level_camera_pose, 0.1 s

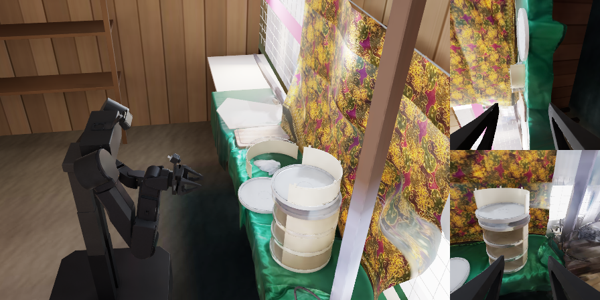R -92 976 1224, 99 7 -10, -10 0 -100, 49. L -278 1306 1632, 97 21 11, -21 98 -3, 59. Base. Camera 1397, 0 56 83, 100 0 0
R477744556599507490490500400049 L431827658597521511479598497059 B500500500

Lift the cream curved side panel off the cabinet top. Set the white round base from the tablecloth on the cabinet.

R477744556599507491491500400050 L431827658597521511479598497060 B509500499
